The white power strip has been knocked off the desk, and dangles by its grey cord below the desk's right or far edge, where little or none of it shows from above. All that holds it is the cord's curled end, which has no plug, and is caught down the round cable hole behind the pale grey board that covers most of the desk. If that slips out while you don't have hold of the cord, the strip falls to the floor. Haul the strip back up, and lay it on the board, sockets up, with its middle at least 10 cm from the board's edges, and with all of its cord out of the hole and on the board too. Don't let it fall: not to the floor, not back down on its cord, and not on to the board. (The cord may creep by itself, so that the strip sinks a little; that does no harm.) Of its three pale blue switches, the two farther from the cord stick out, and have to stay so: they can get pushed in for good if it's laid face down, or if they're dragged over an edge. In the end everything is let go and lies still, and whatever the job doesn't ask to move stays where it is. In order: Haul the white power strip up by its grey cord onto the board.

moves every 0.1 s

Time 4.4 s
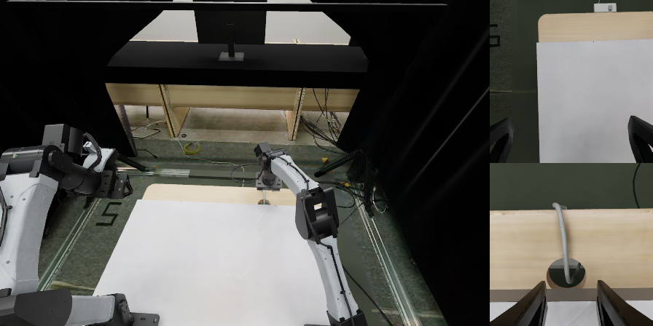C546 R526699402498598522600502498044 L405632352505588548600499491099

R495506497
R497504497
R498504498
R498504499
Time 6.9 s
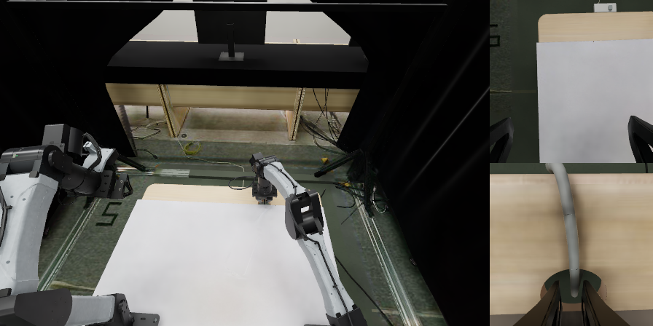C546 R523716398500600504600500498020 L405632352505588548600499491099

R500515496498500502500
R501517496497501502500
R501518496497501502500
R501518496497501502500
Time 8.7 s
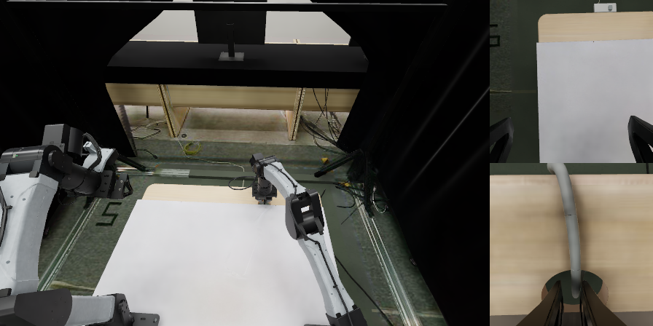C546 R523717398499600505600501498016 L405632352505588548600499491099

R502497493495500502500
R502498492496500502500
R503503491496500501500
R503506492496500502500
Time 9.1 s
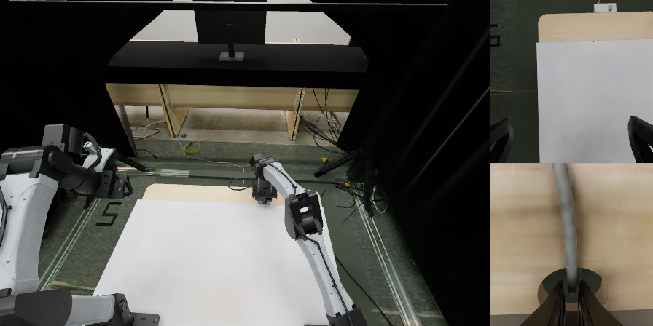C546 R524718396500600501600500498015 L405632352505588548600499491099

R501501497
R500502499
R500504499
R500505499
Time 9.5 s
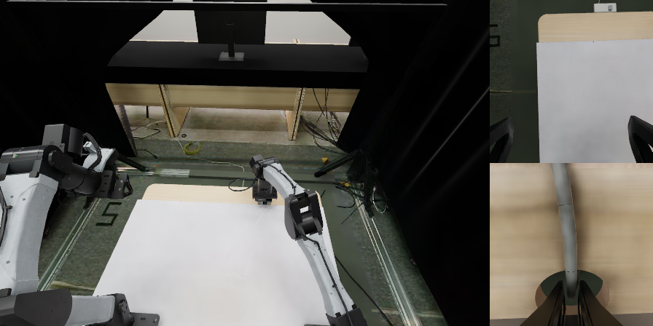C546 R524719396501600501600499498015 L405632352505588548600499491099

R501506499
R500502499
R501501499
R501501499
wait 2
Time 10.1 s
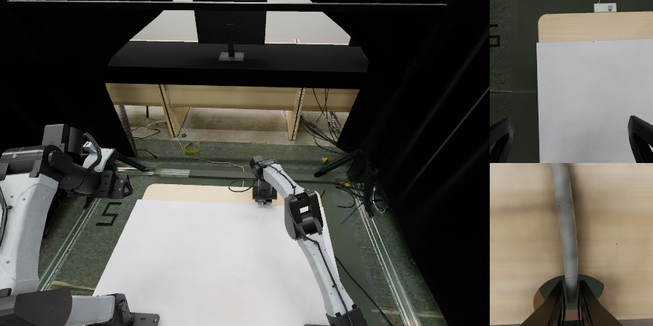C546 R524720396500600501600500498015 L405632352505588548600499491099

hold
hold
hold
hold
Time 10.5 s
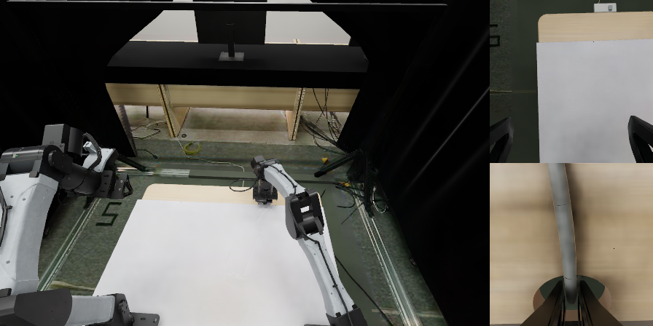C546 R524720396498600500600502497015 L405632352505588548600499491099

hold
hold
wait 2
R500503499
R500506499
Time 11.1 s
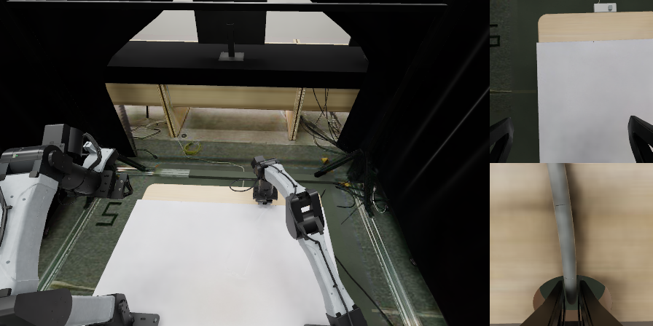C546 R523720396497600500600503497015 L405632352505588548600499491099

R500506499
R500507499
R500507499499500499485
R500507499499500499485
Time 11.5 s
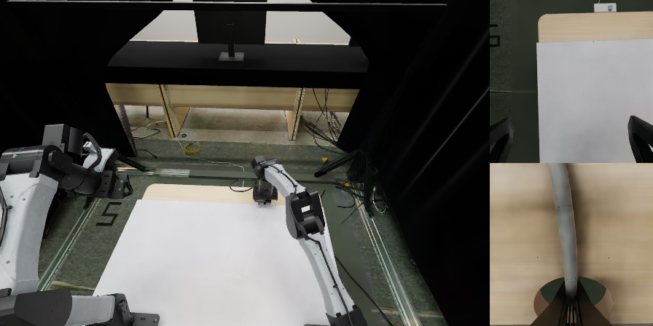C546 R523720396497600501600503497006 L405632352505588548600499491099

R500506499499500499494
R500506499499500499494
R501506499499500499494
R501506499
R501506499
R501506499
R501505499
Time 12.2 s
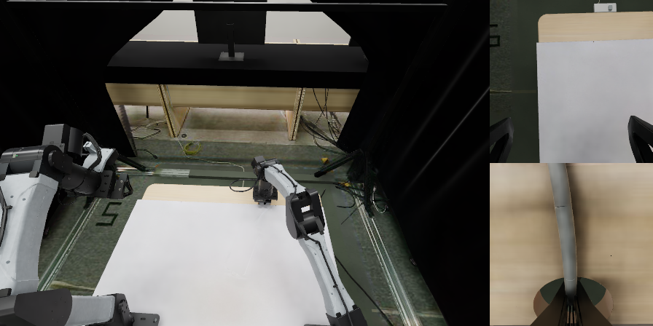C546 R523721396497600501600503497006 L405632352505588548600499491099

R501505499
R501505499
R501505499
R501505499
R501505499
R501505499
R501505499
R501505499
R501504499
R501500500501500499494
R501496500
R501485502505500499494
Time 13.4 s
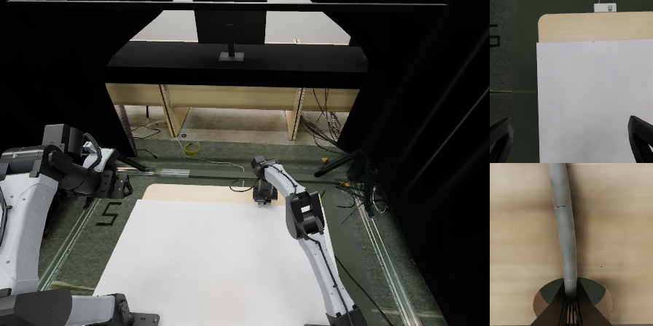C546 R523721396497600501600503497006 L405632352505588548600499491099

R501473504508500499494
R501461508513500498494
R500449514518499498494
R498436520523498499494
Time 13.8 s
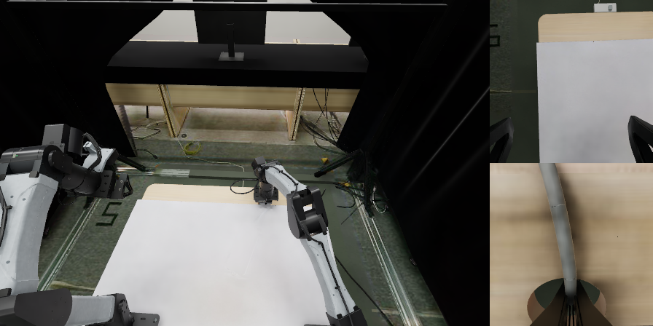C546 R525720397500600507600500498006 L405632352505588548600499491099

R494424525528497500494
R491426524525497502494
R491431522521498503494
R491423526524498503494
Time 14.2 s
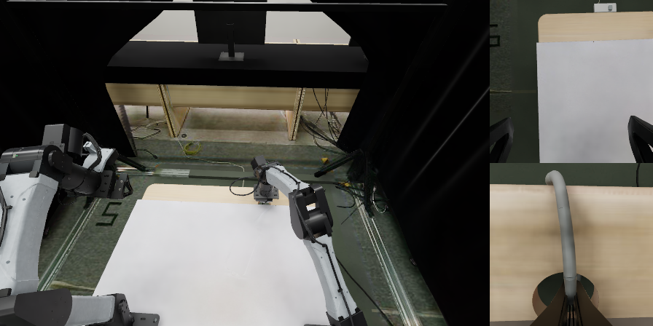C546 R525716399502599517600498500006 L405632352505588548600499491099

R492427523522498503494
R491428522521499504494
R490430522520499505494
R489420527526498505494
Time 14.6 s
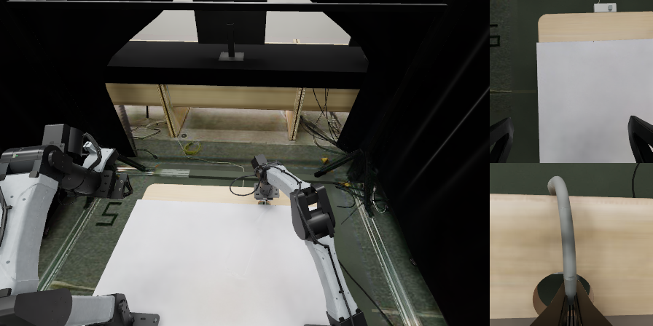C546 R526714401503598522600497501006 L405632352505588548600499491099

R489422526525498505494
R488423526524498505494
R487426526522499505494
R488432523519499505494
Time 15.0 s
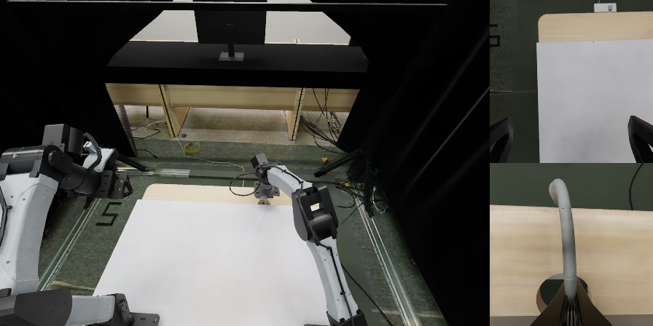C546 R526710402503596527600497503006 L405632352505588548600499491099

R487418528525498505494
R488418528525498506494
R488422525524498506494
R491432520520499505494
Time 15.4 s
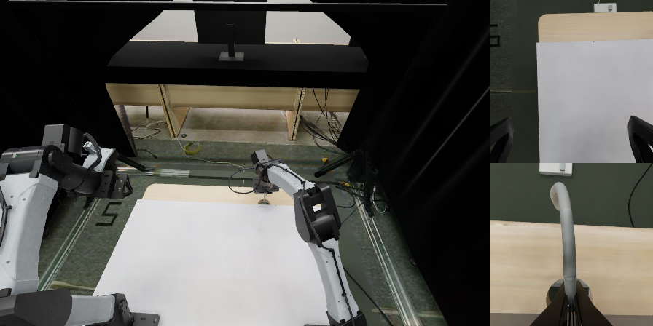C546 R524704406501594535600498505006 L405632352505588548600499491099

R491426524524498505494
R492430523523498504494
R493431523522499505494
R493431523521500505494
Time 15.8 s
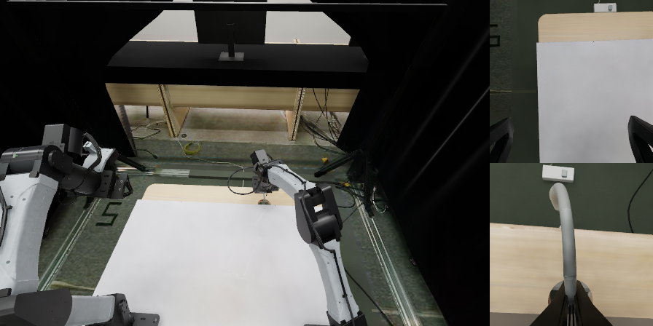C546 R523703406500592538600497507006 L405632352505588548600499491099

R492415529527499506494
R492416528526499505494
R492418526525499506494
R493422525524500506494
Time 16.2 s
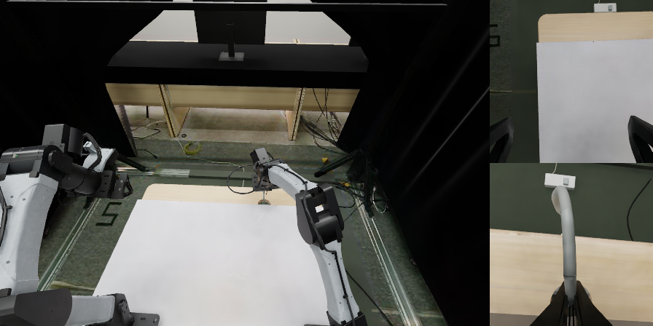C546 R523699408499591542600497508006 L405632352505588548600499491099

R494427523522500506494
R494429523521501506494
R494429522521501506494
R494430522521501506494
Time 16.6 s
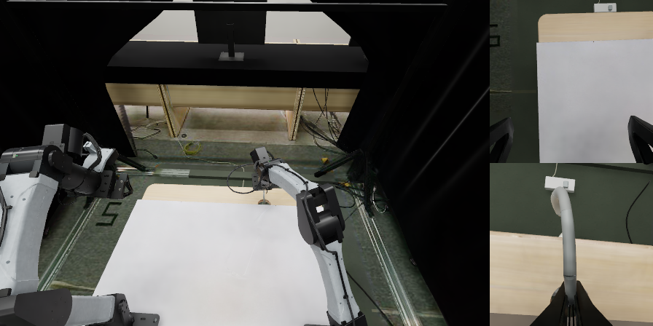C546 R523697409499589545600496508006 L405632352505588548600499491099

R491415528527499507494
R492425526525499506494
R492426526525498505494
R492430526525496504494
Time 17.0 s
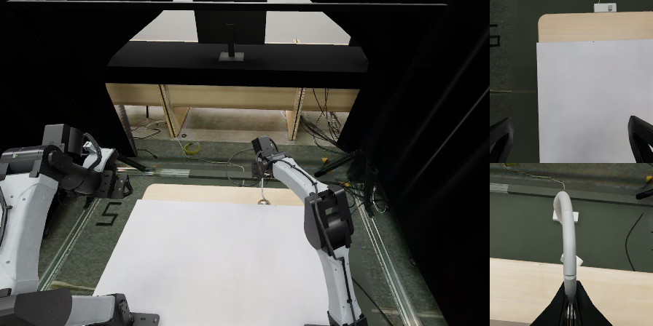C546 R521680415496580560600499509006 L405632352505588548600499491099

R491430523523495503494
R490424521521495503494
R489420515517495503494
R489417511514494503494
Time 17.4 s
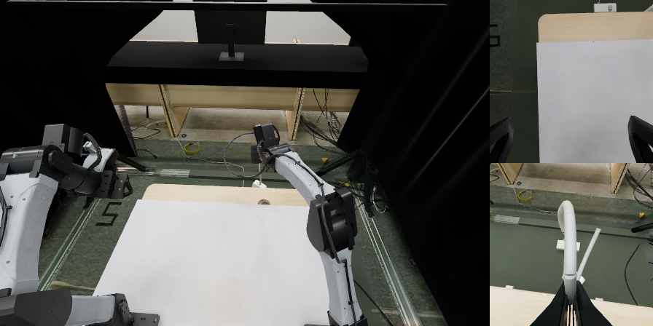C546 R519656424492563577599498512006 L405632352505588548600499491099

R490426504510494502494
R491441500506494501494
R491466498501494500494
R490488499496494498494
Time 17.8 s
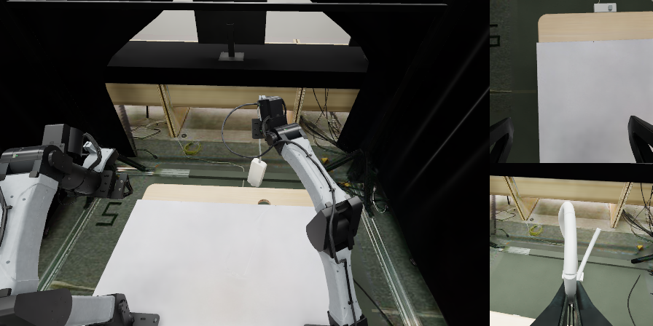C546 R518624426488547588599500514006 L405632352505588548600499491099

R489514501492495497494
R489530502489495496494
R489541501487495496494
R490537501489495497494
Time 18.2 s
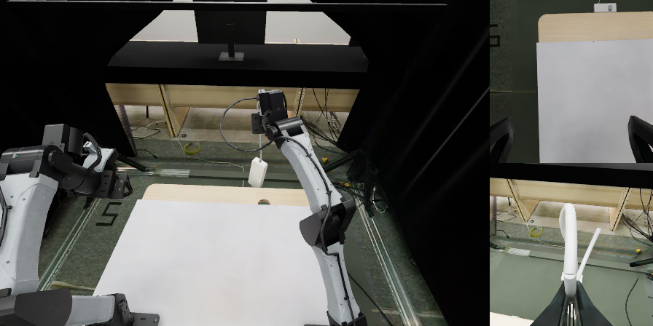C546 R517622426488548587599498515006 L405632352505588548600499491099

R490532501491496499494
R490526501493496500494
R490525502493496500494
R490525502493496500494
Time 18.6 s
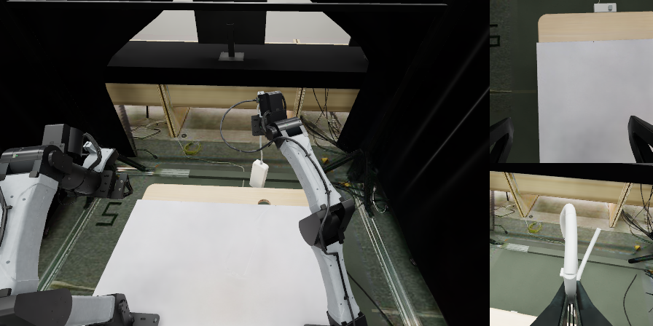C546 R518623426488550586599497515006 L405632352505588548600499491099

R490522502494496500494
R492518502495497501494
R494509500497498501494
R497499500
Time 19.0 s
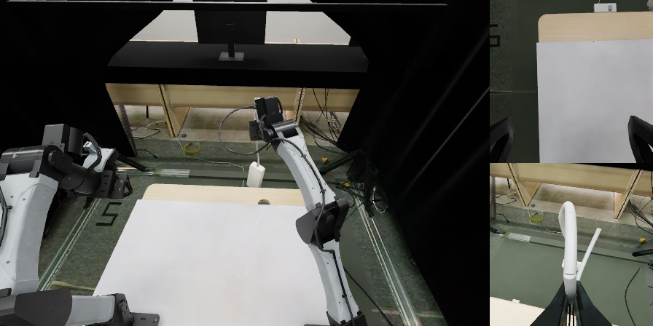C546 R515631426486556582598497519006 L405632352505588548600499491099

R499493499
R500492499
R501496500
R501496500
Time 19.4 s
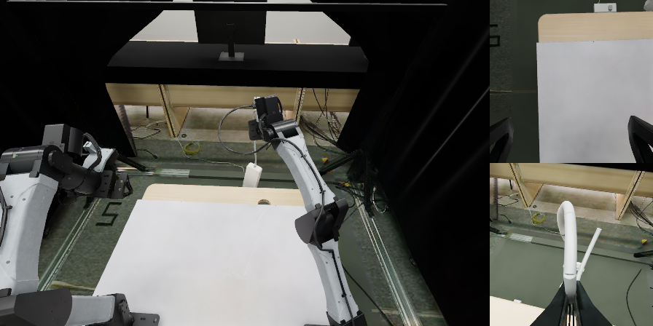C546 R515630426485555582598498520006 L405632352505588548600499491099

R501496500
R501497500
hold
R501505501
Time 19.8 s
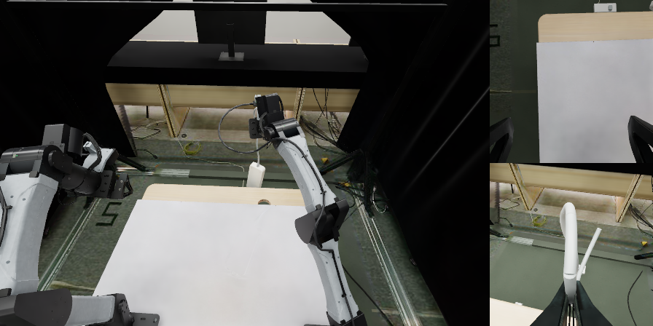C546 R515628426484554583598499519006 L405632352505588548600499491099

R501505501
R501505501
R501505501
R501505501
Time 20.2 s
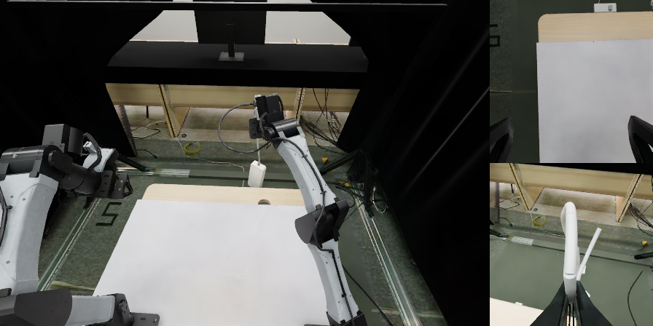C546 R515628426485554583598499519006 L405632352505588548600499491099

R501505501
R501502501
R501498501
R501496501
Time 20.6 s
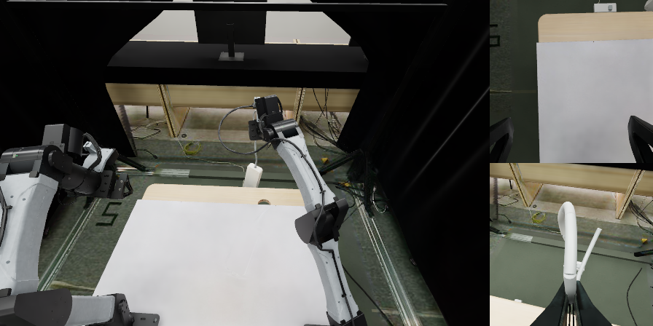C546 R515631426485556582598498519006 L405632352505588548600499491099

R501496501
R501496501
R501496501
R501496501
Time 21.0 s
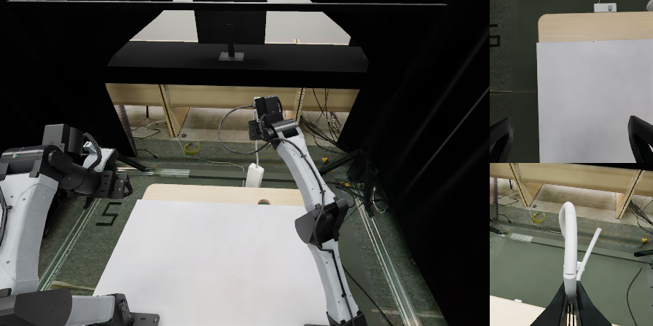C546 R515631426485556582598498519006 L405632352505588548600499491099

R501496501
R501496501
R501496501
R500496501
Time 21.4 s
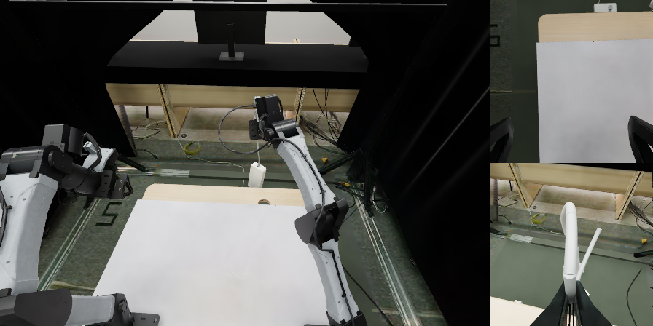C546 R515629426485555582598498519006 L405632352505588548600499491099

R500499501
R500503501
R500506500
R500506500
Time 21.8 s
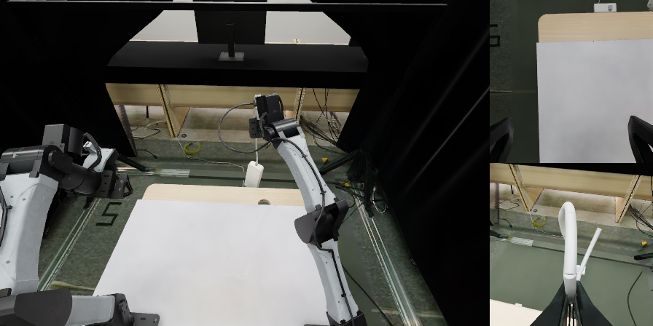C546 R515628426485553583598499519006 L405632352505588548600499491099

R500506500
R500505500
R500504499
R501502499
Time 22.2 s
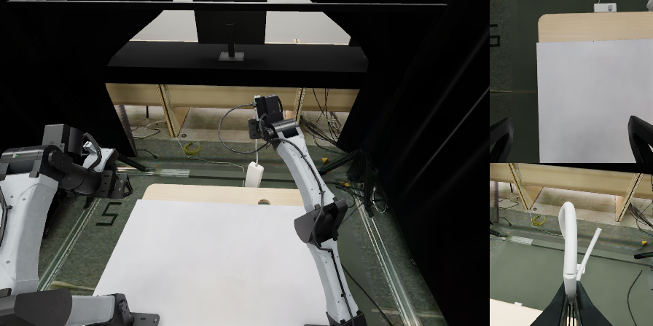C546 R515629426485554583598498519006 L405632352505588548600499491099

R501500498
hold
hold
hold
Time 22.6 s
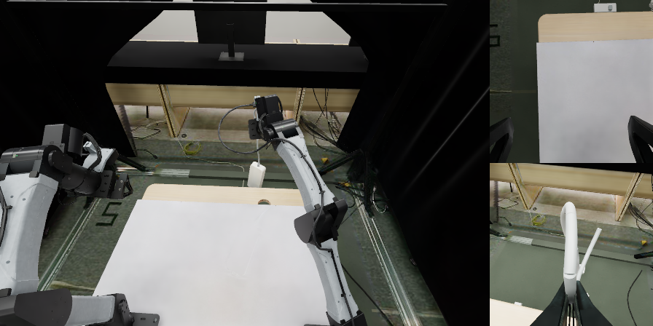C546 R515630426485554583598498519006 L405632352505588548600499491099

hold
R501498498
R501497498
R501494498
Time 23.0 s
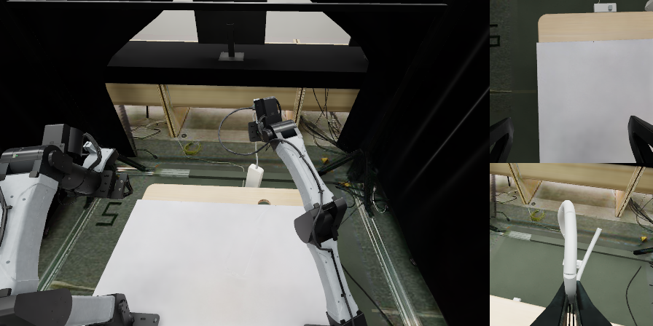C546 R515634426486558580598497519006 L405632352505588548600499491099

R501487498503500501494
R501480498505500502494
R501480498505500502494
R501481498505500502494
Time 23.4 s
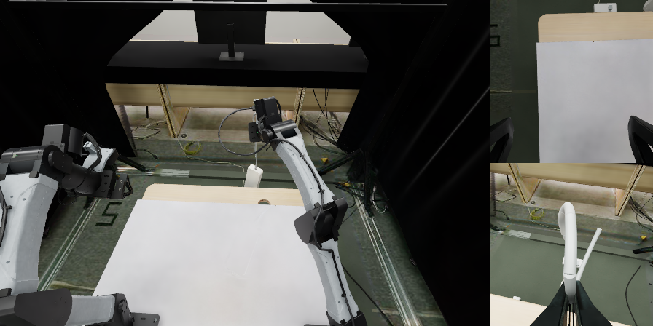C546 R515632426486557581598498519006 L405632352505588548600499491099

R500487500504500502494
R499496502
R499505503
R499510503
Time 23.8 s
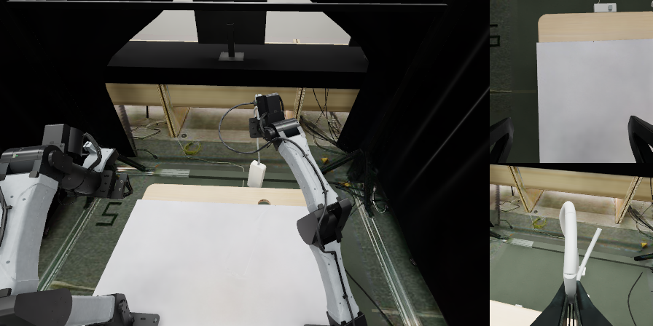C546 R515628426485553583598499519006 L405632352505588548600499491099

R499511502
R500505501
R500505501
R500505500
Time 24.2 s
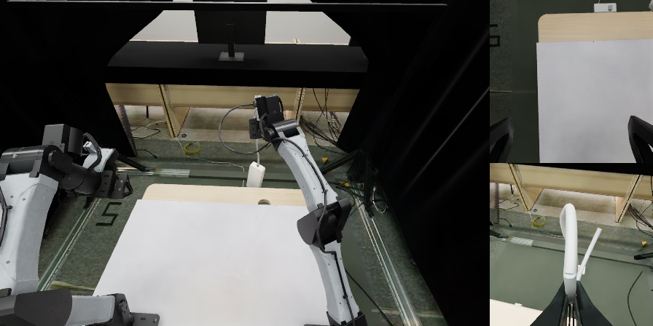C546 R515628426485553583598499519006 L405632352505588548600499491099

R499505500
R499505500
R500505500
R500505501
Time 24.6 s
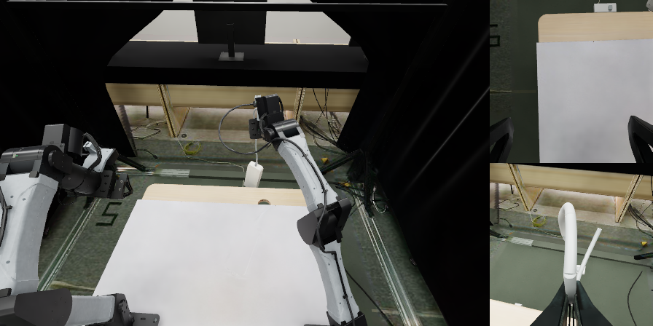C546 R515628426485553583598499519006 L405632352505588548600499491099

R500505501
R499504500
R499504500
R499504500
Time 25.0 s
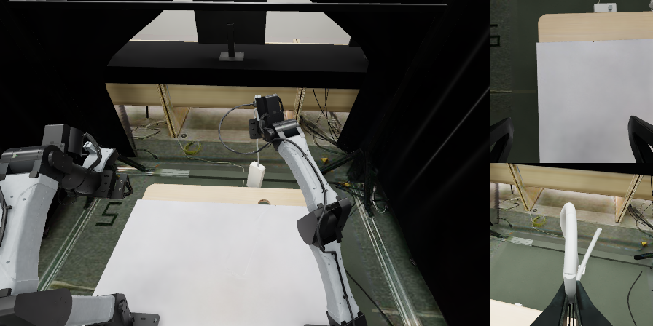C546 R515628426485553583598499519006 L405632352505588548600499491099

R500504500
R500504500
R500504500
R500504500
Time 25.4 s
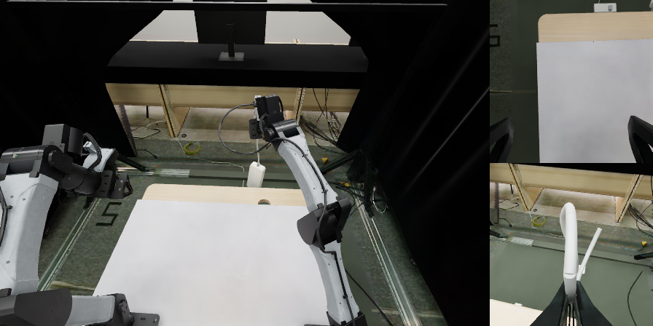C546 R515629426485554583598498519006 L405632352505588548600499491099

R500504500
hold
hold
R500497500
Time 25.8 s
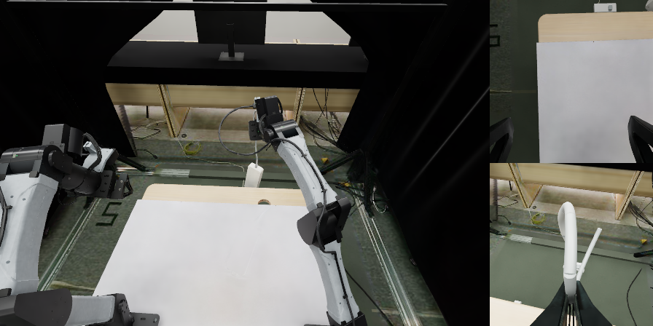C546 R515631426485555582598498519006 L405632352505588548600499491099

R500496500
R500495500
R500496500
R500496500
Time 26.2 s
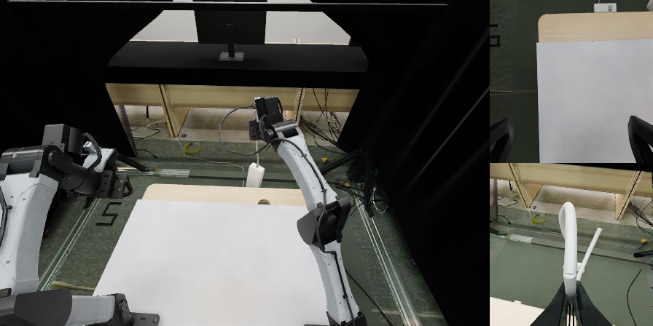C546 R515631426485555582598498519006 L405632352505588548600499491099

R500496500
R499496500
R499497500
hold
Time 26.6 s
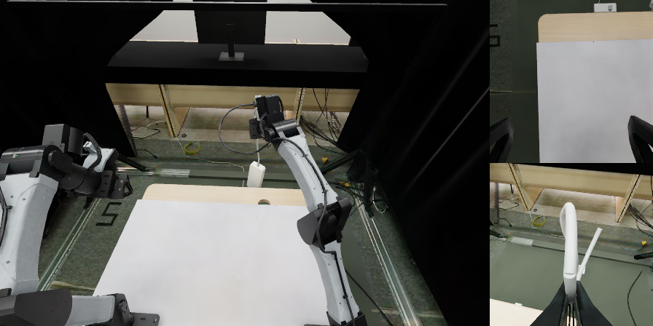C546 R515628426485553583598499519006 L405632352505588548600499491099

R500504501
R500505501
R500505501
R499505501
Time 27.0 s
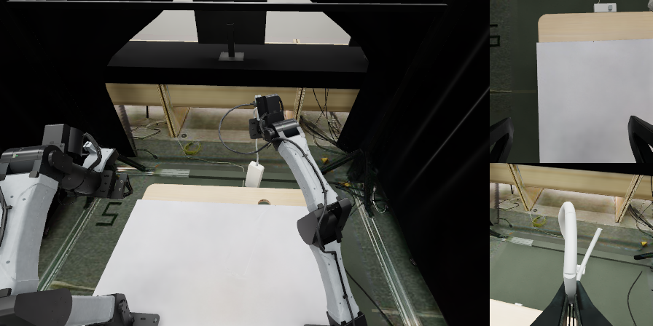C546 R515628426485553583598499519006 L405632352505588548600499491099

R499505501
R499504501
R500503501
hold
